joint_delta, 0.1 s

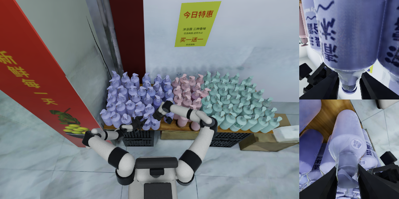R joints -84 36 -85 -98 -97 -49 3, 421 -30 194, 19 28 -94, -83 56 0, 32. L joints -69 47 -113 -94 -115 48 -4, 415 57 178, 64 -75 -15, 76 65 -1, 32. Camera -126 30 1308, 53 -1 -85, -2 -100 0

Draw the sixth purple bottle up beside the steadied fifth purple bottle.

R500500500500500500500491 L497500501499501498499490
